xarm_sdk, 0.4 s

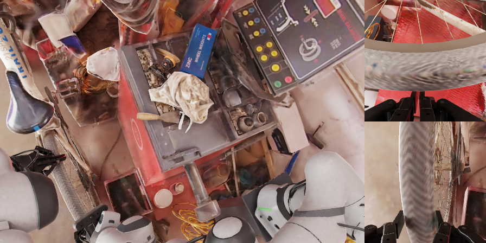R 253 266 -234, 40 28 -87, 17 -96 -23, 52. L 519 254 -148, -5 -87 -49, 99 2 -15, 7. Camera 218 148 924, 21 -35 -91, -44 -87 23
right.set_servo_cartesian([253.1, 265.6, -233.9, -165.1, -25.7, 3.4])
right.set_gripper_position(497)
left.set_servo_cartesian([518.9, 253.9, -148.4, -163.4, 59.2, 105.6])
left.set_gripper_position(66)

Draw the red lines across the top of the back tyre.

right.set_servo_cartesian([255.5, 272.3, -240.0, -163.6, -25.8, 2.8])
right.set_gripper_position(102)
left.set_servo_cartesian([462.3, 293.1, -103.6, -180.2, 60.6, 91.5])
left.set_gripper_position(4)
